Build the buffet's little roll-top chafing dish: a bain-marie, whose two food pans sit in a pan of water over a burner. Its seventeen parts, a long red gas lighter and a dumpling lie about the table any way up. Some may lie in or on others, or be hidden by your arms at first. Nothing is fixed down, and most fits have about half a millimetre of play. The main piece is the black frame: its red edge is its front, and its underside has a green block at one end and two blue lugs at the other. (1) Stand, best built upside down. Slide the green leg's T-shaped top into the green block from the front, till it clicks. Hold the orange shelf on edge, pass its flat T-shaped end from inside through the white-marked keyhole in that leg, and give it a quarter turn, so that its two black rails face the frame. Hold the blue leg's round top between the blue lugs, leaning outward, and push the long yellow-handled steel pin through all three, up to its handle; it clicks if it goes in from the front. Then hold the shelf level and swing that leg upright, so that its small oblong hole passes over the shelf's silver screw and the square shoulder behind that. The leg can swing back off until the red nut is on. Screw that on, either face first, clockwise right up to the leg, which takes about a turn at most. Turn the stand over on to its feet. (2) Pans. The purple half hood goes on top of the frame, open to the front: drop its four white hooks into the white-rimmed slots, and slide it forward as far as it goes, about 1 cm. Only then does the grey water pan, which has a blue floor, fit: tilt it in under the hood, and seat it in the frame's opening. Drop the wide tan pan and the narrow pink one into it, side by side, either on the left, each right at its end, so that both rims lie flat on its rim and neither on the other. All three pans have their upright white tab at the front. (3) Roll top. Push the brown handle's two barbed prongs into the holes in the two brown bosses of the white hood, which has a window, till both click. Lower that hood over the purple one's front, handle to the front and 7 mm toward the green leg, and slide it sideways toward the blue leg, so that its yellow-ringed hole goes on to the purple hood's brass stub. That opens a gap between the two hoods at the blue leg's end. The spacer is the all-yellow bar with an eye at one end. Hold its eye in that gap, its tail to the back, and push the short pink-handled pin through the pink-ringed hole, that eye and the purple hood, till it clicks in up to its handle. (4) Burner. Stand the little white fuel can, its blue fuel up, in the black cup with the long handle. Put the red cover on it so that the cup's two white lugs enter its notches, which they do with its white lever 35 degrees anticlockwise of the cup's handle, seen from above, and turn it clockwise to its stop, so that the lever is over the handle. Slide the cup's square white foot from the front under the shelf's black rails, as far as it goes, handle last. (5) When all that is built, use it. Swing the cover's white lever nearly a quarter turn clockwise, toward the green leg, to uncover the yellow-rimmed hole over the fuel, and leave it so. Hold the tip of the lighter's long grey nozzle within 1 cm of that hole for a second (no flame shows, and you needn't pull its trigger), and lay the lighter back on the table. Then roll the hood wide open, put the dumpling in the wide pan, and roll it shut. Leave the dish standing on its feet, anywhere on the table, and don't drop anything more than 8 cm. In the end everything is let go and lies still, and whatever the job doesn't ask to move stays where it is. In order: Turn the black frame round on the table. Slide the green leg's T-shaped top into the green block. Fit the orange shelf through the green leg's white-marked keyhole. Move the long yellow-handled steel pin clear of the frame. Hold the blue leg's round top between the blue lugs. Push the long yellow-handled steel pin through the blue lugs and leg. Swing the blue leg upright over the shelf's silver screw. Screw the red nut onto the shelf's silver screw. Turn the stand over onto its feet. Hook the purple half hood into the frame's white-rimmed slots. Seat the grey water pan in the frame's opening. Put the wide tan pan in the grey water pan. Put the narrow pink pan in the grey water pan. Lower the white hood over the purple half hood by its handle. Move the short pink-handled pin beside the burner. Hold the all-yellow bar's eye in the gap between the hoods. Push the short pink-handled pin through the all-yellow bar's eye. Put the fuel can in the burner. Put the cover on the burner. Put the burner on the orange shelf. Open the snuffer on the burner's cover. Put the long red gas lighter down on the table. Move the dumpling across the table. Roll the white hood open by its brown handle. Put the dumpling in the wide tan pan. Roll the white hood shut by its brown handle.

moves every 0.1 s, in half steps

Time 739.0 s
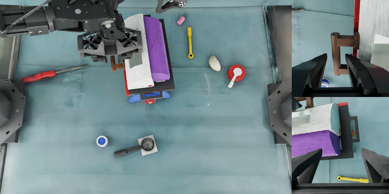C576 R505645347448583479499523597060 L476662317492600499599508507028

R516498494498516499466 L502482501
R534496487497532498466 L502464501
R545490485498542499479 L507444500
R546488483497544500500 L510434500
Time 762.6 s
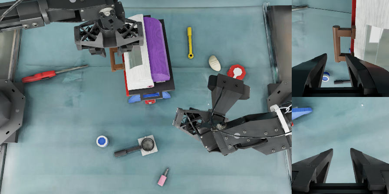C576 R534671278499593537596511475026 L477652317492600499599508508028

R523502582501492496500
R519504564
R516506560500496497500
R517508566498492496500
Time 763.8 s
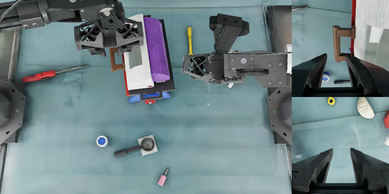C576 R540671313498594535599507486026 L477652317492600499599508508028

R509520582499492494500
R509520560
R501522557498496496500
R494524564498492496500
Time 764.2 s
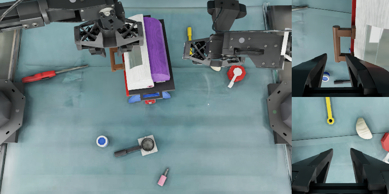C576 R542673324500594534599504491026 L477652317492600499599508508028

R493524580497494498500
R494518561
R488522560498498499500
R482526563498492499500
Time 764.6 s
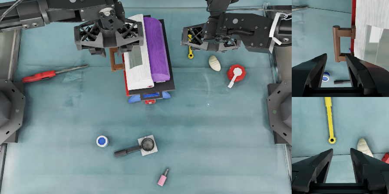C576 R541676336500594533600502494026 L477652317492600499599508508028

R481530572498492499500
R488524560
R486524549
R480522539499496502500
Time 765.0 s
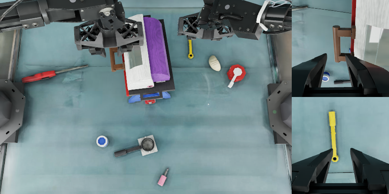C576 R539680345500595532600501497026 L477652317492600499599508508028

R479524537
R481520533500498500500
R485516529
R488514524500498500500
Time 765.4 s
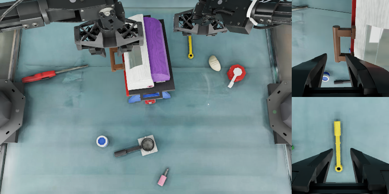C576 R537683350500595532600500499026 L477652317492600499599508508028

R490512522
R490512522
R489512519499498502500
R489512519
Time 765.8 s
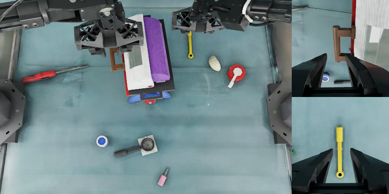C576 R536685353500595531600500500026 L477652317492600499599508508028

R492510514
R493506510
R494504505
R497504505
R495502504
R495502507
R497504505
R495502504
R495502507
R497504505
R497504505
R497504505
R495504504
R495504504
R497504505
R496524509
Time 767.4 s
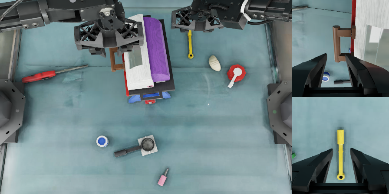C576 R536685353500595531600500500026 L477652317492600499599508508028

R495538511
R497538515
R498534513
R500532510
